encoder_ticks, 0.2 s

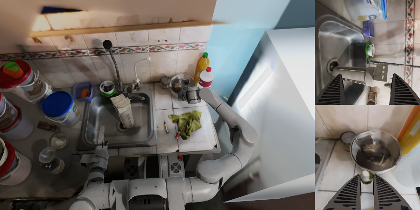R joints -24 -60 -56 -104 126 -51 -63, 643 -233 131, 56 4 -83, 8 -100 0, 31. L joints 153 -17 -14 -164 -97 20 24, 367 267 166, 94 1 -35, 35 -3 94, 118. Camera -94 -47 1230, 52 -1 -85, -6 -100 -2
1778,1371,1414,861,3486,1463,1337,31,3789,1859,1890,182,945,2271,2327,118

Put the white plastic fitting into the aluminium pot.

1819,1424,1388,954,3460,1460,1346,24,3789,1859,1890,182,945,2271,2327,118
